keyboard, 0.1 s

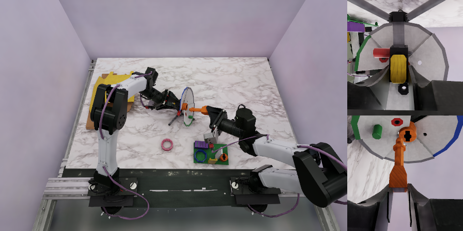R 164 715 414, -77 33 55, -32 -94 12, 24. L 24 746 464, 77 61 -20, 27 -2 96, 26. Camera 848, 0 88 48, 100 0 0

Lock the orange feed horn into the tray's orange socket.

R> d6 f1 s6 k6 e2 j1 x24 L> x26
